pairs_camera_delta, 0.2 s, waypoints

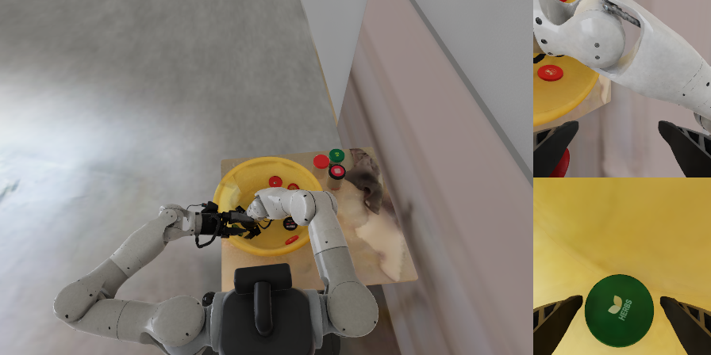R -124 227 1357, -47 50 73, 63 77 -12, 82. L -70 168 1063, 94 7 33, 31 -55 -77, 81. Camera 1301, -3 -55 -84

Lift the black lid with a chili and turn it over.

R: position x=+0 y=+0 z=+0 rotation rx=+0.0 ry=+0.0 rz=-0.1 | L: position x=+1 y=+8 z=+16 rotation rx=+0.0 ry=-0.1 rz=+0.0 grip=+1
